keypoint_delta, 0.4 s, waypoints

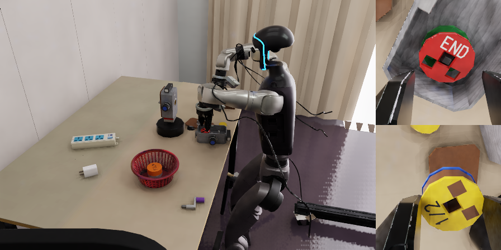R 128 630 1292, -14 94 -31, -50 -34 -80, 39. L 68 692 1151, 1 100 3, 42 2 -91, 46. Camera 756, 0 51 86, 100 0 0

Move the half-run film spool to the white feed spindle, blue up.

R489505496444428371488438443 L474472440550490592563456582
